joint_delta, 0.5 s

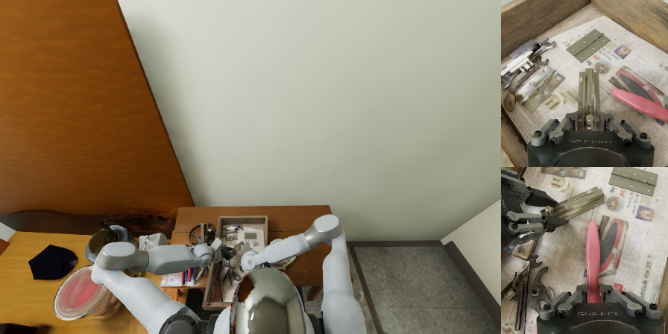R joints 14 78 -83 112 145 1 71, 332 57 27, 26 8 -96, 29 -96 0, 18. L joints 150 30 -69 -115 -87 12 -13, 424 138 19, 40 -43 -81, -72 -69 1, 32. Camera -60 22 1208, 70 1 -71, -1 -100 -2

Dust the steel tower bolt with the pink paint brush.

R500500500500500500500482 L502505498503498498499468
